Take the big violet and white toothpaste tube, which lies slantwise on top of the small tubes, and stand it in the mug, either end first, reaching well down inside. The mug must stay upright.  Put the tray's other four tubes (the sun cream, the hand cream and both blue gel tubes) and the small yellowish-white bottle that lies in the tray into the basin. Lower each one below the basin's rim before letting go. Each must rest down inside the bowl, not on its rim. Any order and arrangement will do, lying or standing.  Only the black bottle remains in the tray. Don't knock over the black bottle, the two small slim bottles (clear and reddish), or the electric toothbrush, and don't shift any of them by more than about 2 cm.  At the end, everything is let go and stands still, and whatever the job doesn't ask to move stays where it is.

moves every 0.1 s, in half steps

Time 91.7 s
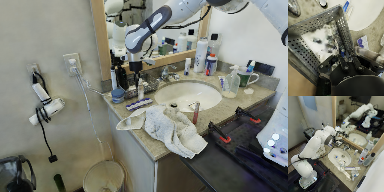C531 R494622467506598481511481403029e575500416

R489520522514504504500
R491522527518506505500
R493522529520506505500
R495518528521504502500
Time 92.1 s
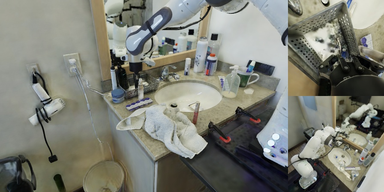C531 R493624470502599485510485402029e574500416

R497514528523504502500
R500508521519502501500
R500504516515502500500
R503502512512502499500
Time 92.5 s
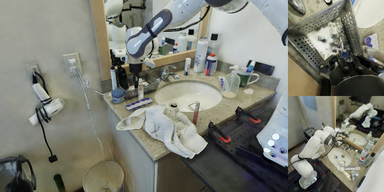C531 R492625472501600490510490401029e574499415

R505502511510502499500
R505502509510502499471
R505502509510502499471
R504500505508502498474
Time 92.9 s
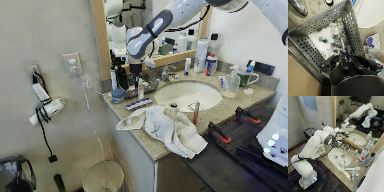C531 R492625473501600493509493401019e574499415

R502500501504500499481
R502500501502500499481
R501500502500500500481
hold
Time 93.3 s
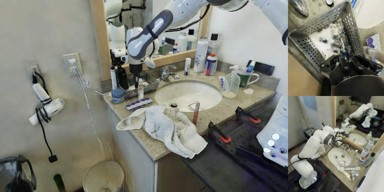C531 R493625473502600495509495401019e574498414

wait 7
R506492500
R515484500
R519440501
R523398500
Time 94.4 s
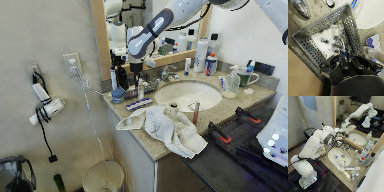C531 R493622474501600496508496400019e575496414

R539376489499500498490
R553368473
R574402454496502495490
R592442441494504493490
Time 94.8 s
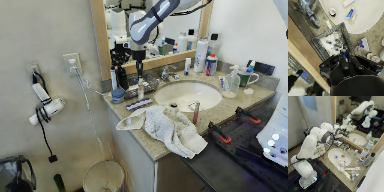C531 R499606475503600499508498400019e580485410

R602478432494506493490
R605500431494508493490
R603508436496508495490
R600508441499508496490
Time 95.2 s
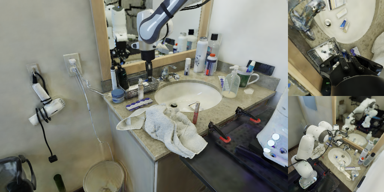C531 R513605468508600496505496400019e586476405

R599504445499508496490
R598502448501508496490
R596506450501508496490
R595510453503508497490
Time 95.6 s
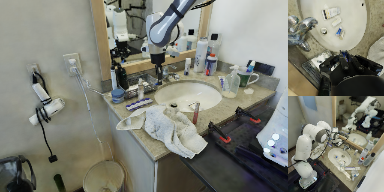C531 R527608461512599495501495400019e590470402

R593518455503508497490
R593524460503508495490
R587534463505506495490
R583540469505506495490
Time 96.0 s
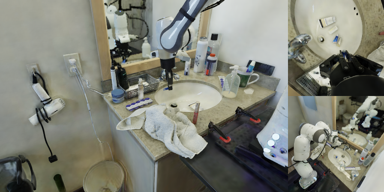C531 R541612456515599495497496400019e593467399

R577548470505506495490
R574554473503506495490
R566562477503506497490
R559570481503506497490
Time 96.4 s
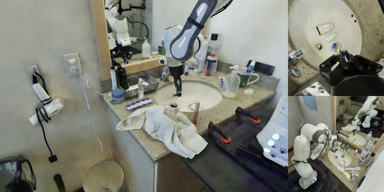C531 R553620451518598496494497400019e594467400

R554578485503506497490
R549586489503506495490
R547590489503506495490
R543594490503504495490
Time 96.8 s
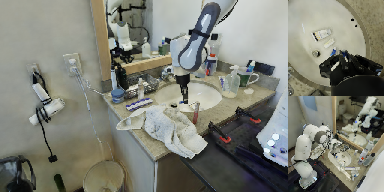C531 R562631449521598496490498400019e592471404

R541592491503504495490
R535584492503504495490
R528570494
R516562500
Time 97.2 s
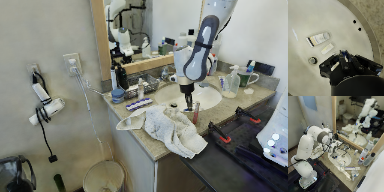C531 R569641447524597496488499401019e588476408

R509554502
R504548505
R500542508502500499490
R496538509
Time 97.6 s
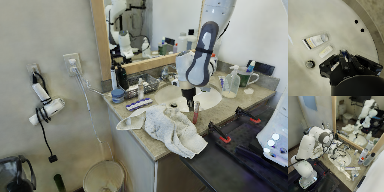C531 R571647445524597496488499401019e586480410

R493536512
R491536513
R491536513
R492536515
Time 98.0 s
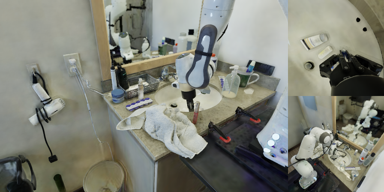C531 R571649445524597496487499401019e585482411

R492530515502500499520
R490524515502500499520
R489518513502500499520
R489516513502500499512
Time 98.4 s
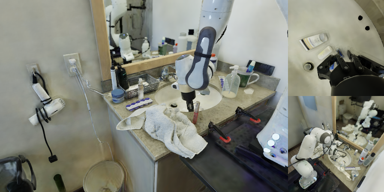C531 R571651446524597496487499401038e584484412

R491514511
R491514511
R494514508
R496512507
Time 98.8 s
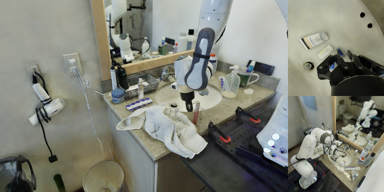C531 R570652447524597496487499401039e583485413

R499508504
hold
hold
R500496500
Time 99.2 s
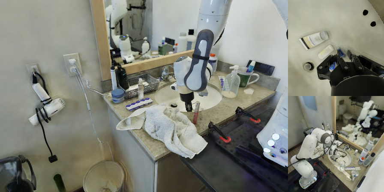C531 R570653447525597496487500401039e583486413

R499496498
R499496498
R499496498
R499496498
R499496498
R499496498
R499496498
R499496498
R499496498
R499496498
R501496498
R501496498
R501496498
R501496498
R503464497500500500508
R503434495500500500508
R503388495500500500518
R505352495498500499512
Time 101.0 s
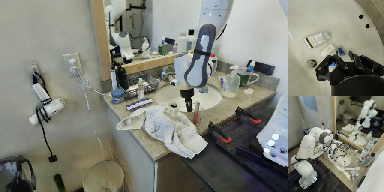C531 R569646448524597498487501401054e586480409

R508330492498498499521
R509322489496498499512
R512332484494498500519
R514346482494500500509
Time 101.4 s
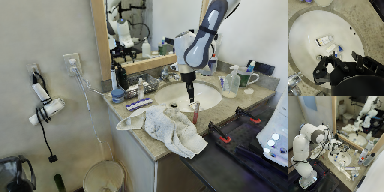C531 R569622450525597499487503401075e596465397

R513372480494500500517
R512392482494498502509
R510420483492498502508
R508440485492498500500
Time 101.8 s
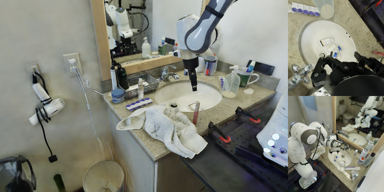C531 R570606449524597500487503401088e603457386

R506464486492498500500
R503482489492498500500
R501494489492498500500
R502498491492500500500
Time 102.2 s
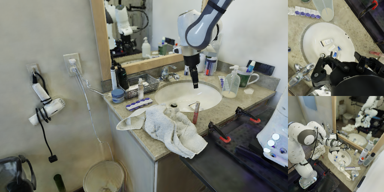C531 R570603448525597500487503401088e605455383

R500498492492500500500
R500498494492500502500
R499498496494498502500
hold
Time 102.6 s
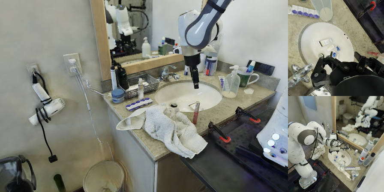C531 R570603447524597497487500401088e605455383

R499496502
R497496503
R497498503
R497498505
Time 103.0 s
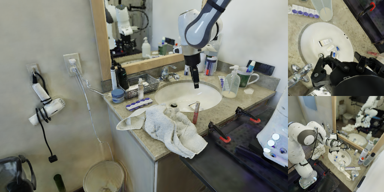C531 R570603447524597497488500401088e605455383

hold
hold
hold
hold
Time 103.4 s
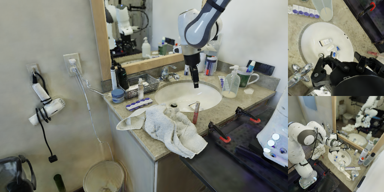C531 R570602447524597497488500401088e605455383

hold
hold
hold
hold
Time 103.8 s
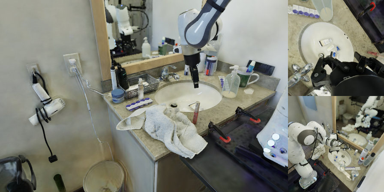C531 R570602447524597497488500401088e605455383

hold
hold
hold
hold
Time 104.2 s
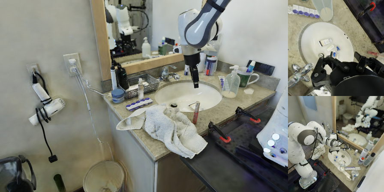C531 R570602447524597497488500401088e605455383

hold
hold
hold
hold
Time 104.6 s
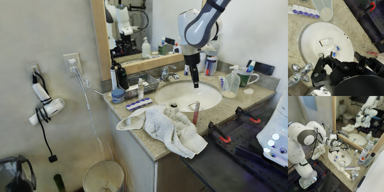C531 R570602447524597497488500401088e605455383

done
